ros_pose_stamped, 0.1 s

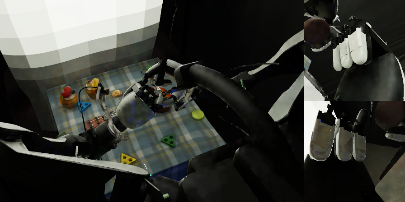R 367 -34 182, -38 92 10, -87 -32 -38, 64, tips 39 119 72, 43 32 86, 26 79 3, 39 82 -12, 57 74 -22. L 355 -22 188, 47 -78 -41, -34 -59 73, 43, tips 23 -106 82, 23 -42 88, 19 -76 14, 35 -75 4, 52 -75 -7. Camera -245 248 857, 62 -29 -73, -42 -91 0
right_pose: {position: {x: 0.3665, y: -0.0341, z: 0.1815}, orientation: {x: -0.620, y: 0.258, z: 0.525, w: 0.523}}
right_gripper: {position: 0.0644}
right_thumb: {thumb_x: 0.0394, thumb_y: 0.1189, thumb_z: 0.0718}
right_index: {index_x: 0.0434, index_y: 0.0318, index_z: 0.0862}
right_middle: {middle_x: 0.0259, middle_y: 0.0794, middle_z: 0.0034}
right_ring: {ring_x: 0.0391, ring_y: 0.0819, ring_z: -0.0121}
right_little: {little_x: 0.0566, little_y: 0.0736, little_z: -0.0217}
left_pose: {position: {x: 0.3549, y: -0.0217, z: 0.1881}, orientation: {x: 0.839, y: -0.040, z: 0.301, w: 0.452}}
left_gripper: {position: 0.0427}
left_thumb: {thumb_x: 0.0226, thumb_y: -0.1060, thumb_z: 0.0815}
left_index: {index_x: 0.0232, index_y: -0.0417, index_z: 0.0875}
left_middle: {middle_x: 0.0187, middle_y: -0.0760, middle_z: 0.0142}
left_ring: {ring_x: 0.0351, ring_y: -0.0754, ring_z: 0.0036}
left_little: {little_x: 0.0518, little_y: -0.0749, little_z: -0.0069}

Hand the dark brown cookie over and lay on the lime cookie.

right_pose: {position: {x: 0.3633, y: -0.0298, z: 0.1844}, orientation: {x: -0.620, y: 0.259, z: 0.524, w: 0.522}}
right_gripper: {position: 0.0598}
left_pose: {position: {x: 0.3547, y: -0.0216, z: 0.1882}, orientation: {x: 0.839, y: -0.041, z: 0.300, w: 0.451}}
left_gripper: {position: 0.0371}
left_thumb: {thumb_x: 0.0224, thumb_y: -0.1069, thumb_z: 0.0816}
left_index: {index_x: 0.0232, index_y: -0.0415, index_z: 0.0876}
